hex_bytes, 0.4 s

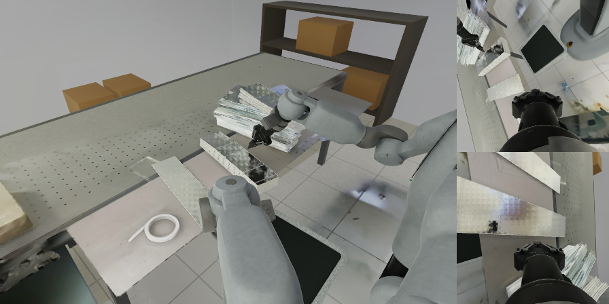R 86 646 968, -45 82 36, -53 -57 63, 0. L -15 606 483, -8 87 50, 21 50 -84, 0. Camera 688, 0 57 82, 100 0 0

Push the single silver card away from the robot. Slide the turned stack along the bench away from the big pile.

8DB800911800800800FFF800800800800800800FFF
